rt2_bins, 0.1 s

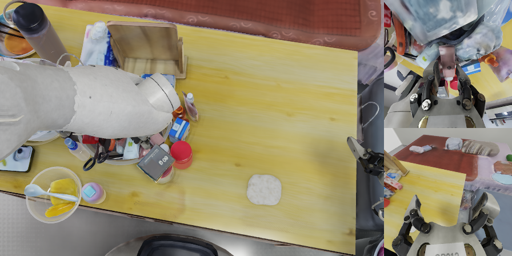R 456 -342 237, 92 26 -29, 28 -96 1, 126. L 416 150 95, 9 11 -99, 78 -63 0, 37. Camera 172 2 890, 33 6 -94, 17 -98 0

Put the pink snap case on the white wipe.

0 128 128 128 128 128 128 0 128 128 127 128 128 128 183
